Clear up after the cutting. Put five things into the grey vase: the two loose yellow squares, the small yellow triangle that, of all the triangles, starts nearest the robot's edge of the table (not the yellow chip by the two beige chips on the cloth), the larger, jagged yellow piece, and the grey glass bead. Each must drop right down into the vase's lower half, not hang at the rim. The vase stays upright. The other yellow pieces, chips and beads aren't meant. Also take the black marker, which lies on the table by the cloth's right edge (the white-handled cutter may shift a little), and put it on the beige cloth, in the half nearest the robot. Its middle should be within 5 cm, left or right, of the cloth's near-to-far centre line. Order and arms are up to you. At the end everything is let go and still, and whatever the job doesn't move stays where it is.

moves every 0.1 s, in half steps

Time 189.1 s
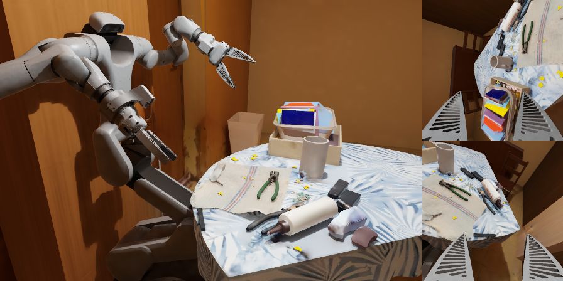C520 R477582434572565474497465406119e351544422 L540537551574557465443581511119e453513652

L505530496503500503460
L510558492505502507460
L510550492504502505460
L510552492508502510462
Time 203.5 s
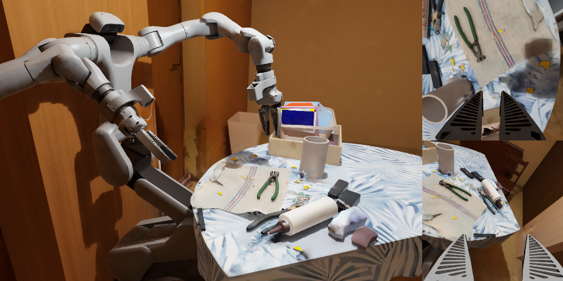C520 R477582434572565474497465406119e351544422 L566591521518598491432519571037e505478595

L391566552509510520506
L396572553509508520500
L397576550509508518500
L410576546508506516500
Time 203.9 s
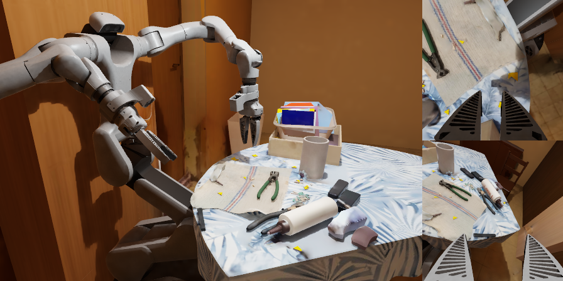C520 R477582434572565474497465406119e351544422 L543607532504600497436504576042e505482602

L423572539507506512500
L442564528503504508500
L456558520
L473542514
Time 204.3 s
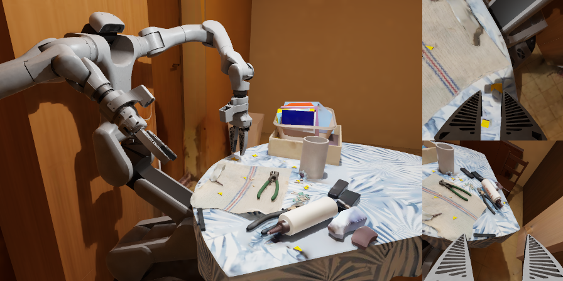C520 R477582434572565474497465406119e351544422 L533619537500600499437501578042e505487604

L482530509
L491516503
L494508502
L496504501
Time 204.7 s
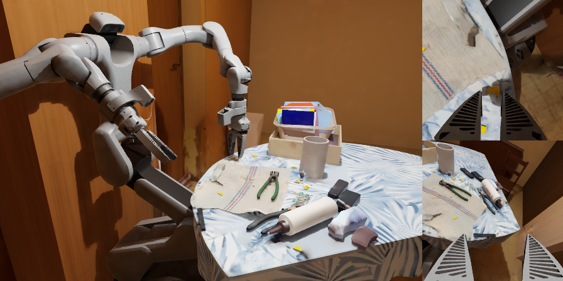C520 R477582434572565474497465406119e351544422 L532622538499600499437500578042e506488604

L496502501
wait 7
L499504503
L497504503502498499500
L499506503
L498510501500498500500
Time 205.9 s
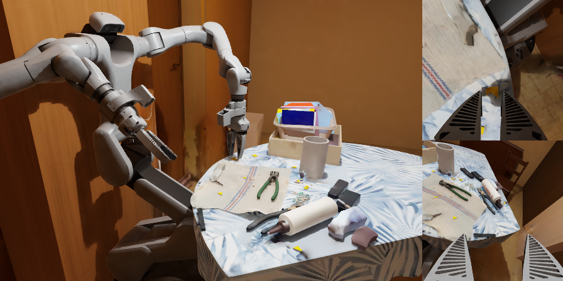C520 R477582434572565474497465406119e351544422 L531623539500600500436500577042e506489604

L498510501
L500508500
L500510500
L500508500e501494491
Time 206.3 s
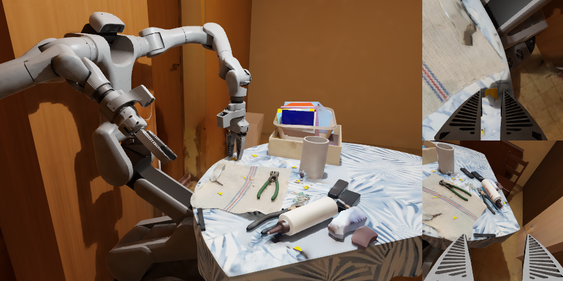C520 R477582434572565474497465406119e351544422 L530625539499600500436500577042e506490604

L502506499e500492489
L506498493
L502500495
L501502496
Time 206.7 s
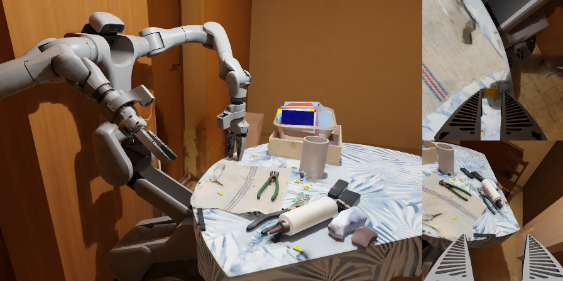C520 R477582434572565474497465406119e351544422 L531626539500600500436500577042e506489603

L499502498
L497504499
L497504499
L500500500
hold
L500498500
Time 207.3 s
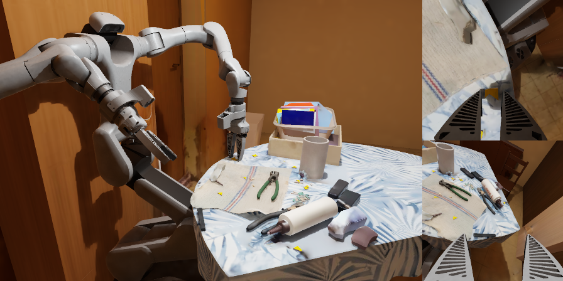C520 R477582434572565474497465406119e351544422 L531626539500600500436500577042e506489603

L498496501
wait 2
L500500500500500500495
L500502500500500500495
L500502500500500500492
L499502498500500500492
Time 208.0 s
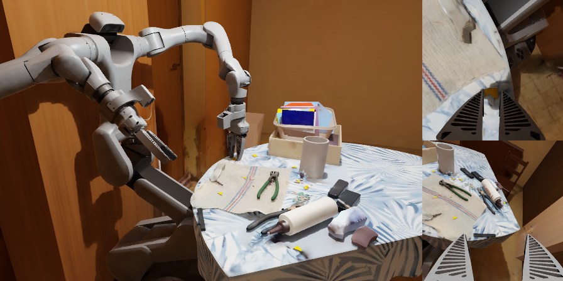C520 R477582434572565474497465406119e351544422 L531626539500600500436500577032e506489603

L499502498500500500492
L499500498500500500492
L500500500500500500492
L500500500500500500492
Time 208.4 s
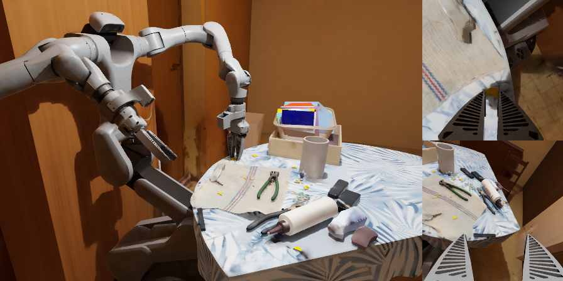C520 R477582434572565474497465406119e351544422 L531626539500600500436500577026e506489603

L499500498500500500495
L507486495500500500495
L514470493500500500506
L531450480499498496500
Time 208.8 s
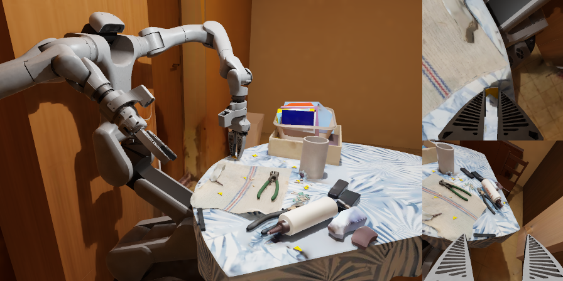C520 R477582434572565474497465406119e351544422 L533622539500600500436500577026e506487603

L545440473496498495500
L568432465494496489500
L582426455493494486500
L590426450492494484500
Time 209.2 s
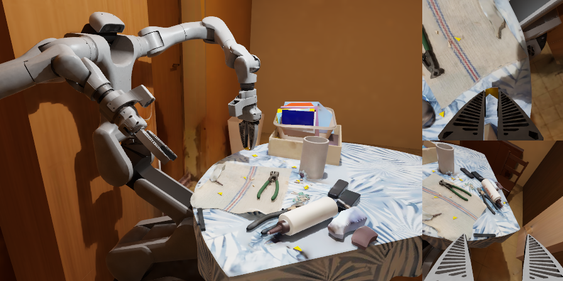C520 R477582434572565474497465406119e351544422 L545611532506600496434507575026e505483601

L597428450492492484500
L598430447489492483500
L599432445489492481500
L602438441489492481500
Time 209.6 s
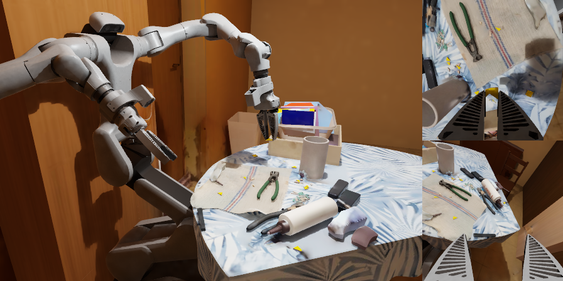C520 R477582434572565474497465406119e351544422 L568595521521597490431523569026e505480595

L604442441489492483500
L604450441490492484500e513516459
L603456439488494485500e515524454
L591484452492496490500
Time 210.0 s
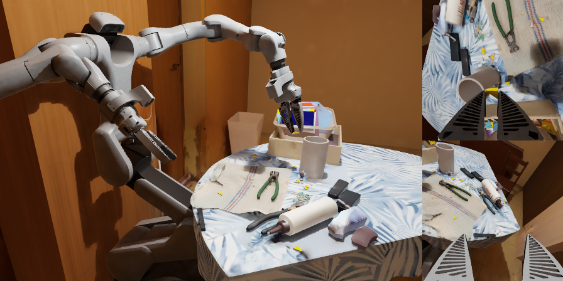C520 R477582434572565474497465406119e351544422 L587585511532593484430535563026e507481588

L588488451494496489500
L567504456496498495500
L549522465
L527528480
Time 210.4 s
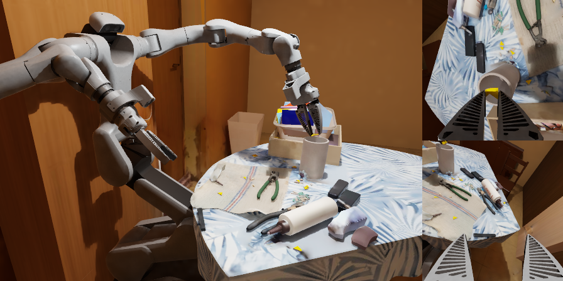C520 R477582434572565474497465406119e351544422 L603585503536591482431539560026e509487574

L509526488
L502514493
L502502493
L502498493
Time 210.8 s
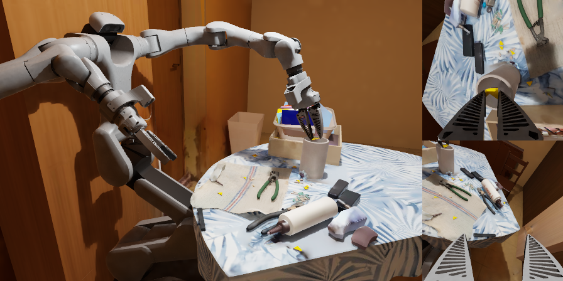C520 R477582434572565474497465406119e351544422 L603588502536592482430539560026e509489572

L502498493
L501498496
L501498496
L502496495
L503496497
L501498496
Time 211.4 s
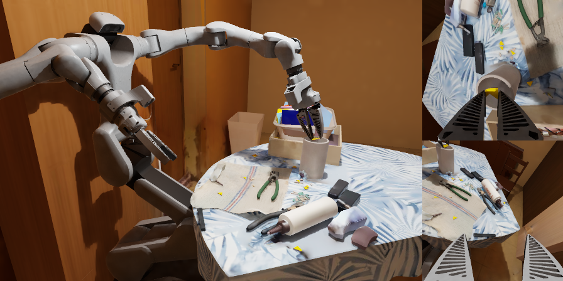C520 R477582434572565474497465406119e351544422 L603588502536592482431539560026e509489571

L501498496
L501498496
L503498497
L503498497
L501498497
L501496496
L501496496
L503496497
L503496497
L503496497
L503496497
L503496497
L501498496
L501498496
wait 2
L499498496499502498514
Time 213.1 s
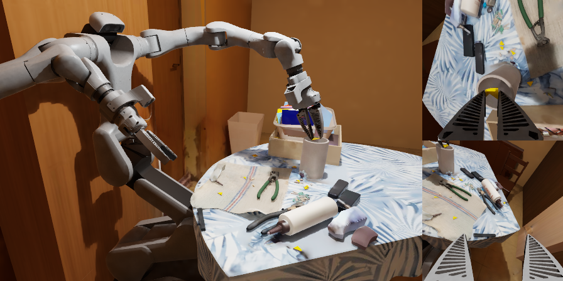C520 R477582434572565474497465406119e351544422 L603588502536592482431539560026e509489571

L499498496499502498509
hold
L505496502
L505496502
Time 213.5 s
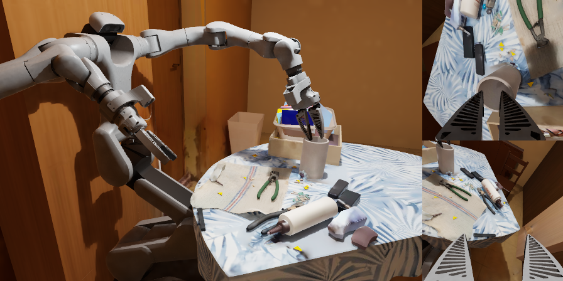C520 R477582434572565474497465406119e351544422 L603588501536591482431539561035e510489572

L503498501
hold
hold
hold
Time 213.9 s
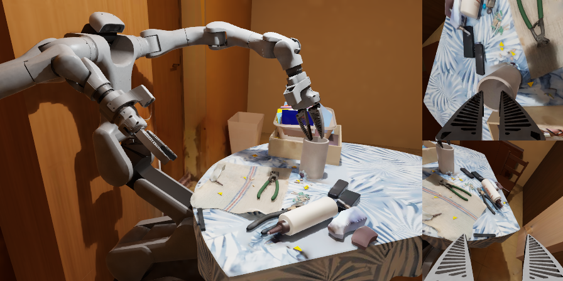C520 R477582434572565474497465406119e351544422 L603588501536591482431539561035e510489572

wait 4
L496484506
L489470510
L469472531503502503500
L451484548507506506500
